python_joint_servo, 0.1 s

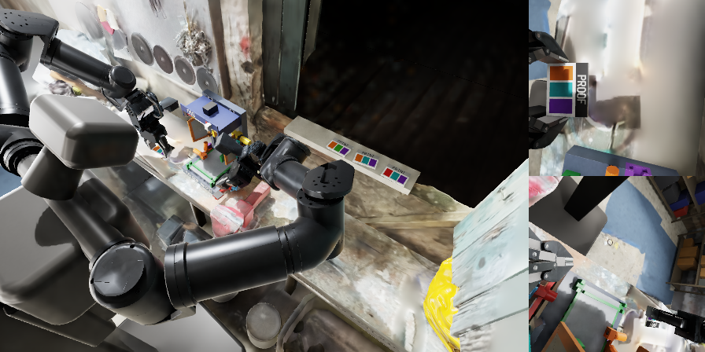R joints 85 -143 -64 -103 -53 6 51, 349 7 101, -40 58 -71, 85 53 -5, 0. L joints 43 119 16 -116 160 33 45, 330 325 60, -1 0 -100, 17 -99 0, 69. Camera 12 -461 824, 48 41 -77, 65 -76 0
right.servo_j([1.484, -2.504, -1.124, -1.793, -0.921, 0.105, 0.892])
right.gripper.move(0.000)
left.servo_j([0.746, 2.075, 0.277, -2.019, 2.786, 0.576, 0.792])
left.gripper.move(0.069)

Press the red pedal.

right.servo_j([1.416, -2.630, -1.063, -1.793, -0.770, 0.071, 0.914])
left.gripper.move(0.054)
